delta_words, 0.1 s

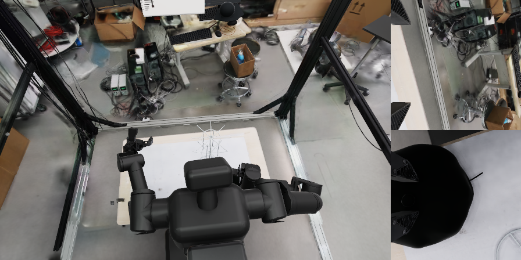R 246 1333 450, 1 100 1, 18 -1 98, 47. L -360 1262 749, 14 57 81, 98 1 -18, 108. Camera 1452, -2 85 53, 100 2 0

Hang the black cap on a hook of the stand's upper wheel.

R down 5 near 1 close 9
